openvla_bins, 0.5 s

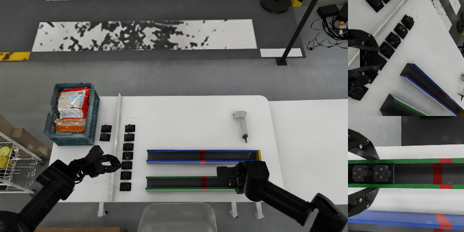R 304 324 1304, 1 45 89, 0 -89 45, 62. L -282 223 1305, 50 1 87, 60 71 -36, 32. Camera 1362, -1 -45 -90

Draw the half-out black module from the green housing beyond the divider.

128 128 128 128 128 128 58 93 103 142 126 103 80 0
